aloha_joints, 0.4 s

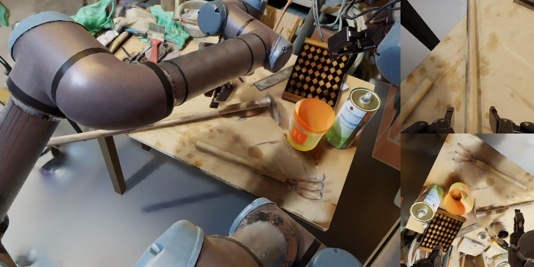R joints 44 -126 111 -93 -69 -42, 374 -364 407, 46 4 -89, 0 100 4, 87. L joints 41 -43 58 -83 -91 33, 546 -126 75, -25 26 -93, 96 19 -20, 50. Camera -117 -13 861, 57 -8 -82, -5 -100 6
[0.713, -0.754, 1.015, -1.456, -1.581, 0.568, 0.57, 0.770, -2.197, 1.945, -1.629, -1.209, -0.729, 0.99]

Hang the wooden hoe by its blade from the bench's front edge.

[0.704, -0.783, 1.182, -1.621, -1.563, 0.551, 0.57, 0.770, -2.197, 1.945, -1.629, -1.209, -0.729, 0.99]
